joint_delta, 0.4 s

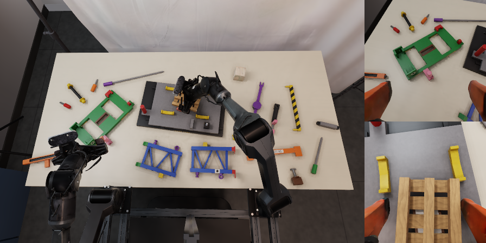R joints 30 132 -101 32 47 -62, 430 29 69, 15 48 -86, 95 -30 0, 100. L joints 10 39 -43 11 62 -16, 171 348 260, 62 19 -76, 29 -96 0, 100. Camera 2 -3 980, 33 3 -94, 2 -100 -3

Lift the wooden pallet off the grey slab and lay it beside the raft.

R500511493503495497460
